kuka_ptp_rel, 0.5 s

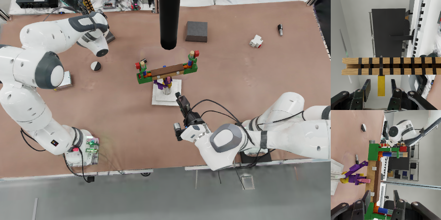R joints 53 -33 48 -151 -69 125 31, 115 -64 386, 90 36 -25, 21 14 97, 44. L joints -42 18 25 -122 129 125 -65, 730 441 327, 93 37 0, 1 -1 -100, 38. Camera -177 11 1164, 29 -1 -96, -6 -100 0

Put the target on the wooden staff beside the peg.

R: GRIP(44.0)
L: PTP_REL {A1 -0.02, A2 0.06, A3 0.00, A4 0.01, A5 0.00, A6 -0.02, A7 -0.02}
L: GRIP(38.2)
